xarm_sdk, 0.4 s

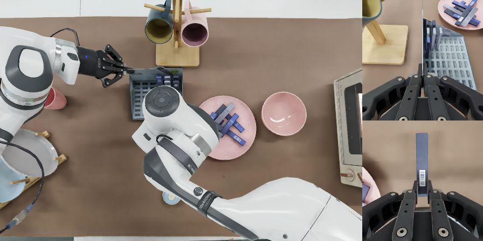R 475 44 64, -17 2 -98, 3 100 1, 17. L 683 157 131, 1 -77 -63, -100 -1 0, 3. Camera 439 -1 854, 12 0 -99, -1 -100 0
right.set_servo_cartesian([475.1, 43.8, 63.7, 179.3, -10.0, 178.5])
right.set_gripper_position(170)
left.set_servo_cartesian([682.9, 157.4, 131.2, -180.0, -50.6, -89.3])
left.set_gripper_position(31)

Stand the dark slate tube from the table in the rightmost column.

right.set_servo_cartesian([467.0, 46.3, 102.1, 184.2, 10.3, 186.2])
right.set_gripper_position(3)
left.set_servo_cartesian([682.0, 160.3, 126.6, -180.8, -50.0, -89.1])
left.set_gripper_position(1)
